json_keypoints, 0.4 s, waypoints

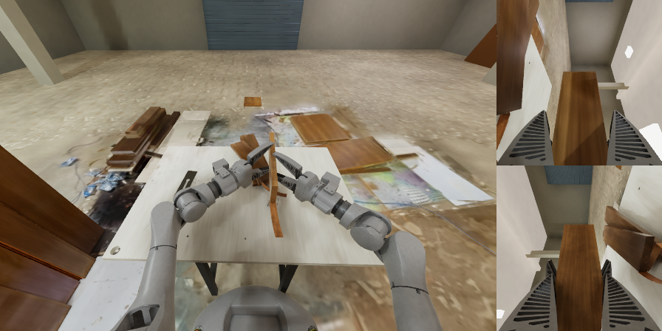R 549 -71 189, 75 66 -1, -1 0 -100, 84. L 595 -51 189, 66 -75 -1, 0 -1 100, 112. Base. Camera 55 24 629, 75 1 -67, 0 -100 -1
{"right": {"points": [458.4, -149.7, 190.1, 549.1, -70.5, 241.0, 548.4, -70.9, 137.3]}, "left": {"points": [516.1, 39.6, 190.1, 595.0, -51.4, 255.1, 594.9, -50.2, 123.4]}, "base": [0.0, 0.0, 0.000]}

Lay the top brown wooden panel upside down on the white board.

{"right": {"points": [458.2, -149.8, 191.2, 548.9, -70.8, 222.0, 548.4, -71.1, 158.4]}, "left": {"points": [516.8, 40.0, 192.2, 595.4, -51.6, 235.3, 595.1, -49.9, 145.3]}}
